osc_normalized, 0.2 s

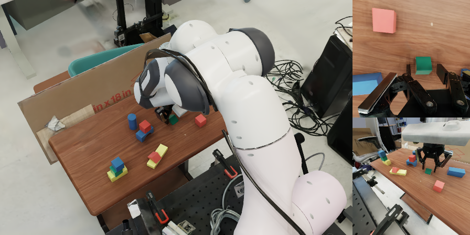R 584 -77 19, 0 0 -100, -23 97 0, 55. Camera -125 345 1146, 50 -31 -81, -53 -85 0

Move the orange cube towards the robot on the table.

[-0.073, -0.103, 0.141, 0.000, -0.008, -0.046, -0.24]
